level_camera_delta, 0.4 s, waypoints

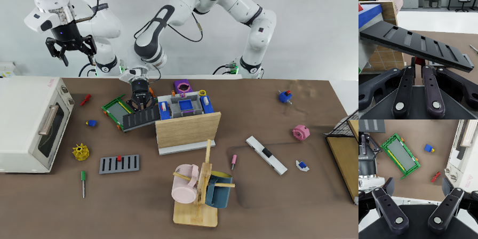R -341 538 622, 0 100 0, -99 0 -14, 80. L -132 761 548, 16 29 -94, -99 2 -16, 12. Camera 884, 2 81 58, 100 -2 0

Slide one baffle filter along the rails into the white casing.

R500500500500500500501 L491505494498499502488
